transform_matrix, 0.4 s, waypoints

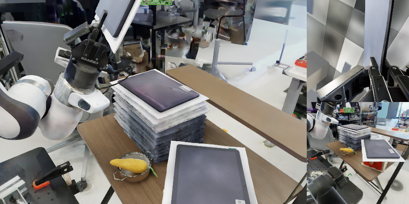R 482 73 447, 40 -28 87, -84 27 47, 13. Camera 240 -432 572, 50 70 -51, 81 -58 0
matrix: 0.373 -0.839 0.397 0.482 0.919 0.275 -0.283 0.073 0.128 0.470 0.873 0.447; gripper: 0.013

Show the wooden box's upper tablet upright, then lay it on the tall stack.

matrix: 0.274 -0.541 0.795 0.574 0.959 0.089 -0.270 0.101 0.075 0.836 0.543 0.374; gripper: 0.000
